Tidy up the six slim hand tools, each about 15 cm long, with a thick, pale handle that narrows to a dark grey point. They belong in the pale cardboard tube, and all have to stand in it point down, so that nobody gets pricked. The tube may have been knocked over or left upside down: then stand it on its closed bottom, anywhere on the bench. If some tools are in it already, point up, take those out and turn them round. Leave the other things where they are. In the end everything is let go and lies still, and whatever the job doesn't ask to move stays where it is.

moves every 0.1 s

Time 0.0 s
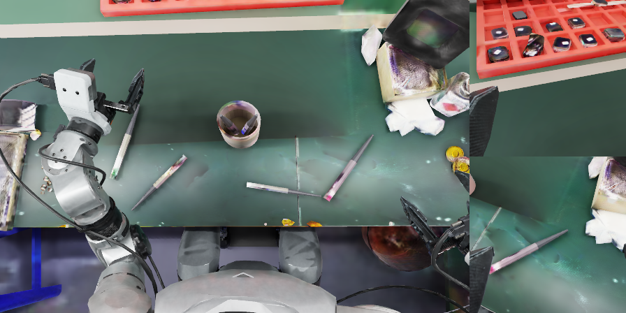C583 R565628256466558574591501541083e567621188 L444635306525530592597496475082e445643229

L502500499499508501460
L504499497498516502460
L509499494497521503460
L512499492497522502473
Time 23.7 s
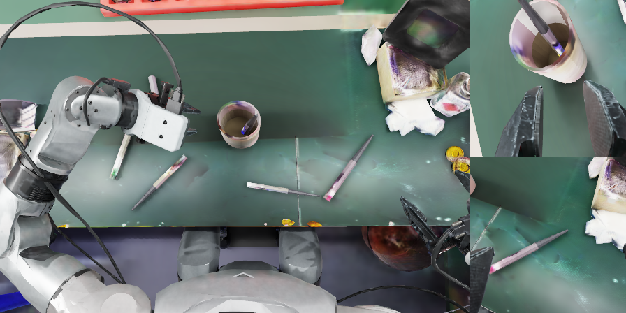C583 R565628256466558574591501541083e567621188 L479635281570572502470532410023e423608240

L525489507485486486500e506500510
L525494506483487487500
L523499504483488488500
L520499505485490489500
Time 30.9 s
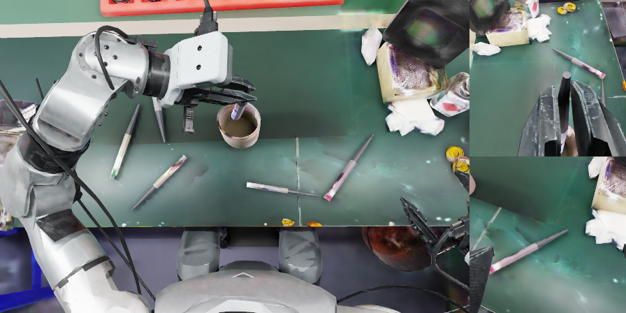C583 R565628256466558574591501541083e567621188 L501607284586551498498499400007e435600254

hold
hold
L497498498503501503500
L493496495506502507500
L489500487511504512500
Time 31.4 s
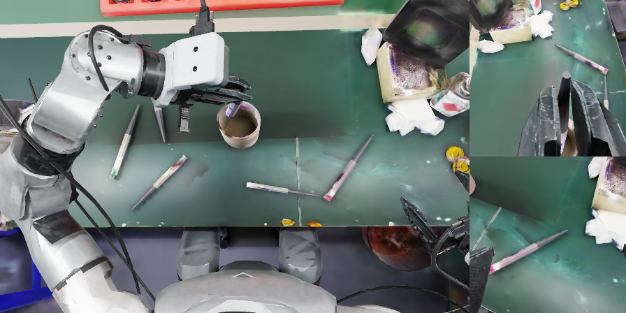C583 R565628256466558574591501541083e567621188 L499606284585553499498502400007e434599253

L488505479513506515500
L485514475514508516500
L484519474515509516500
L482526477515511516500
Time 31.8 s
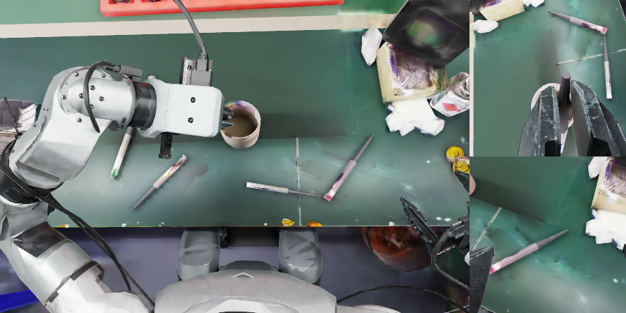C583 R565628256466558574591501541083e567621188 L493611275573569503486520403007e428596247

L482530479514513515500
L481533484514514514500
L480535487514514514500
L487523493509510510500
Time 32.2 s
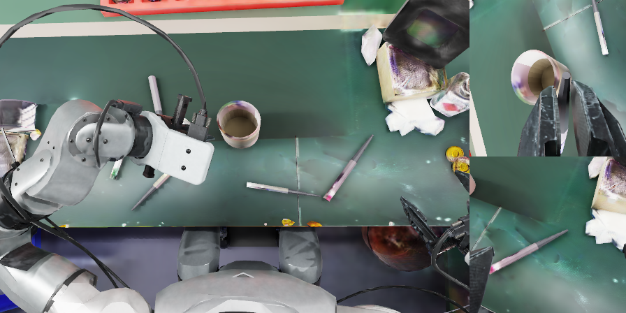C583 R565628256466558574591501541083e567621188 L485622270561579505468531411007e422598240

L488524496509511509500
L485530498509512511500
L487526498507509509500
L487526501508510510500
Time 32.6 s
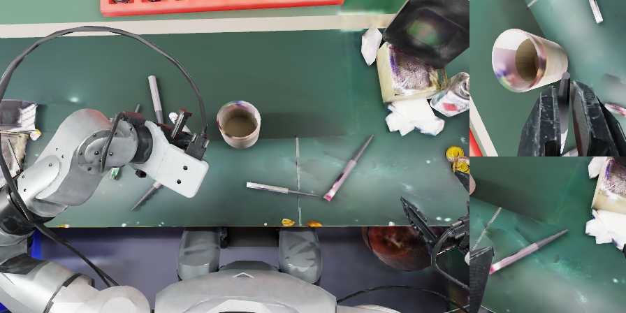C583 R565628256466558574591501541083e567621188 L481630269553584507454536419007e420600237

L485532502508511511508
L487528502507509509500
L486528506507509510500
L484532507508511512500
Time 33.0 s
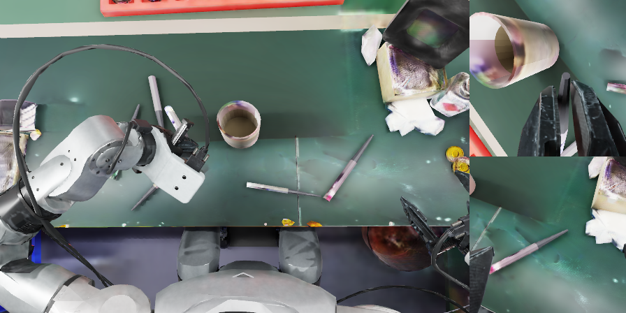C583 R565628256466558574591501541083e567621188 L476640271544589509440537429007e420602235

L487527506506509509500
L487528506506510510500
L487532509507512512500
L489526506505509510500
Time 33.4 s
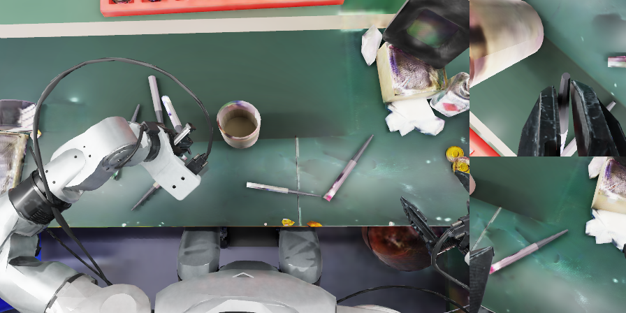C583 R565628256466558574591501541083e567621188 L472650274534593513427535441007e421605237

L488526507505509511500
L488530508506511513500
L486534511508514515500
L485534511508514516500
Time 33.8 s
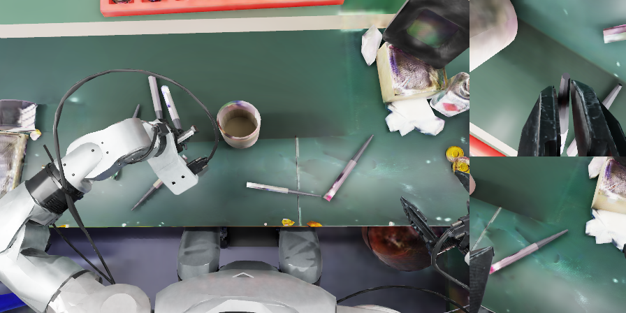C583 R565628256466558574591501541083e567621188 L468659278523596518415529455007e423608239

L490523506505509511500
L491520505505509511500
L492519505505509512500
L494518505504509511500
